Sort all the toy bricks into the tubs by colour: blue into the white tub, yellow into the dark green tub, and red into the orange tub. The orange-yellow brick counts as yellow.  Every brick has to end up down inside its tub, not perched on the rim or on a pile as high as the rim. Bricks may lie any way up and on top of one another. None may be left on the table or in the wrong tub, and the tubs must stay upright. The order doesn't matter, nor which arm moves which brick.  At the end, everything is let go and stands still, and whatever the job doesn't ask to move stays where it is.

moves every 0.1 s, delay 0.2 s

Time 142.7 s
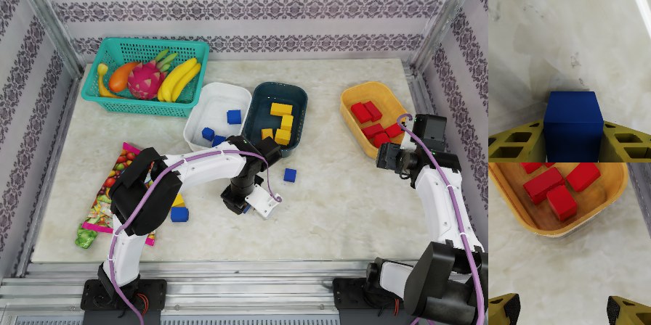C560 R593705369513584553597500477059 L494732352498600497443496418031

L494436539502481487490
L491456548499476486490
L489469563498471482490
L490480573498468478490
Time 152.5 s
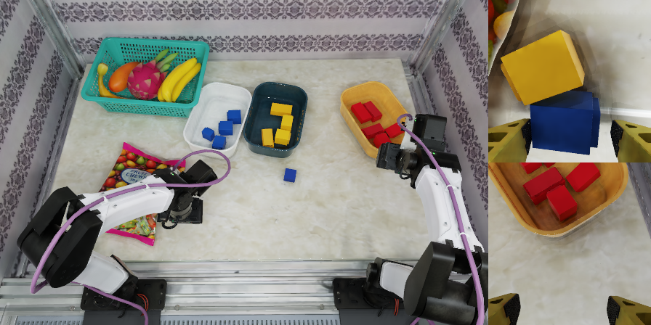C560 R593705369513584553597500477059 L454733344487597521599513501057

L497501500
L497501499
L498501499
L498501500
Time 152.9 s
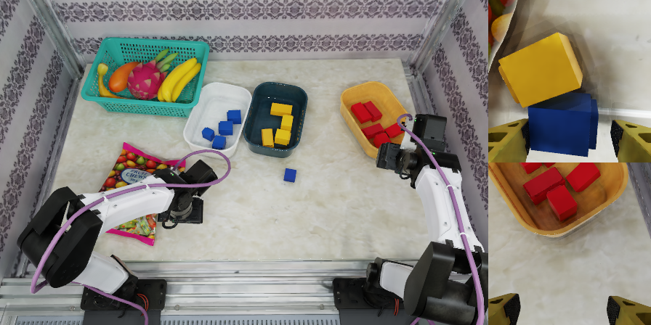C560 R593705369513584553597500477059 L454734344487597522599513501057

hold
hold
hold
L500500500500500500460
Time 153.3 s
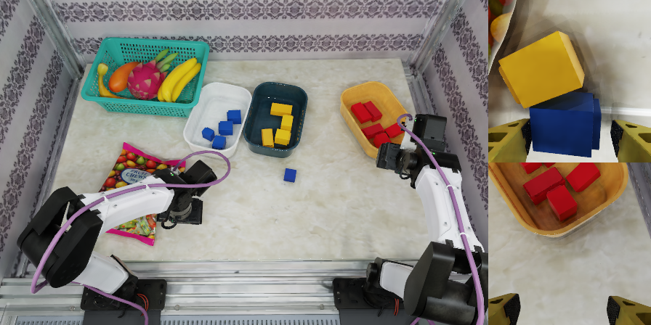C560 R593705369513584553597500477059 L454734344487597521599514499057

L500500500500500499460
L500500500500500499460
L500500500500499499460
L500500499500499500460
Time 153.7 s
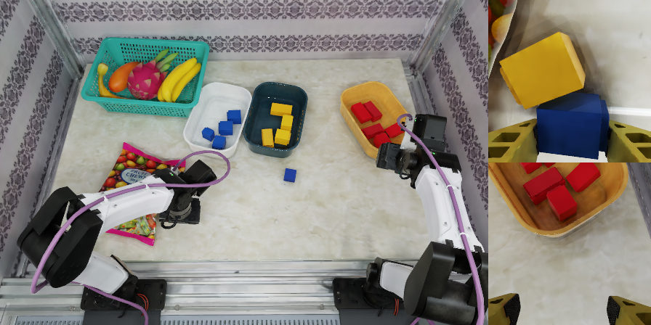C560 R593705369513584553597500477059 L453734344486597521599514499043

hold
L500488496500500499490
L501476493
L503465494500504500490
L505455495500507501490
L510456517499516504490
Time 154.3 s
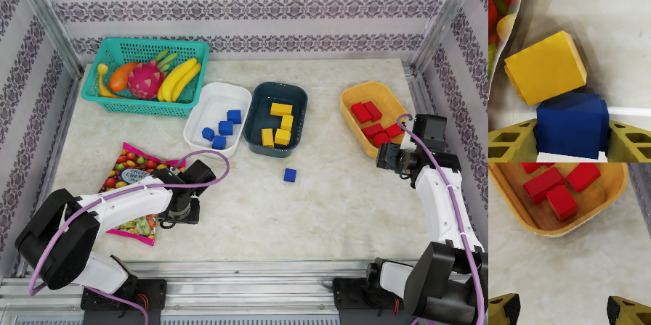C560 R593705369513584553597500477059 L453732344487597522599514499043

L513461533498526507490
L515464552498540512490
L513467563498550515490
L515467571501559517490
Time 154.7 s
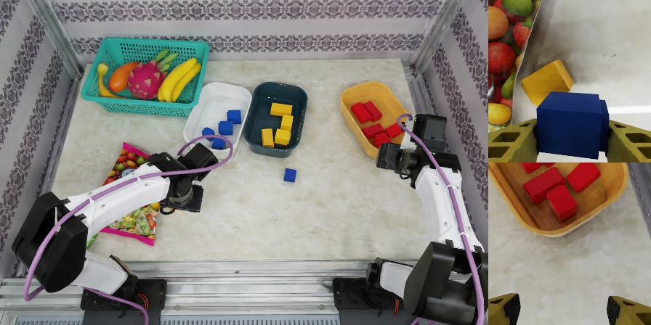C560 R593705369513584553597500477059 L457720351490596525598515485043

L518468575504564518490
L519472573504566520490
L519475571505566521490
L520478572506564522490
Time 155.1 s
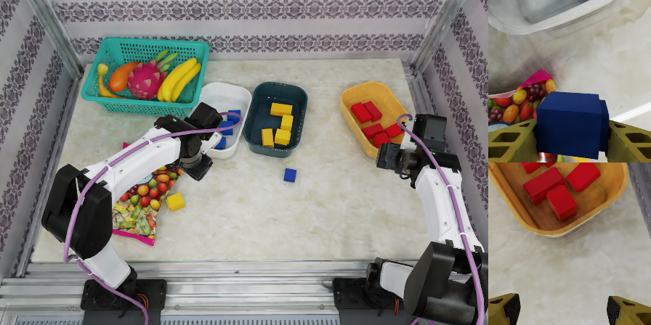C560 R593705369513584553597500477059 L462712374491594532575527439043

L522480574507564522490
L525486580509560521490
L526491583510557520490
L525503580510546516490
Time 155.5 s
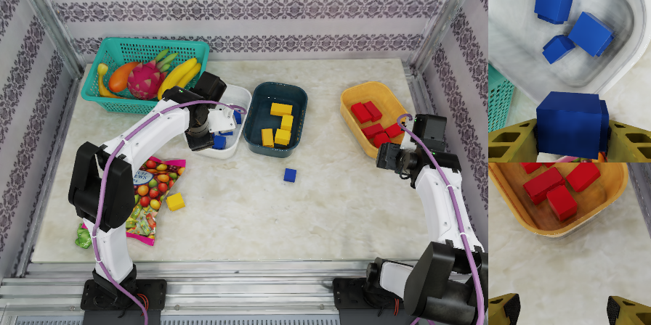C560 R593705369513584553597500477059 L467708395494592539521539410043

L524512577510537512490
L521522562508525506490
L518527550507516502490
L514525531504510500490
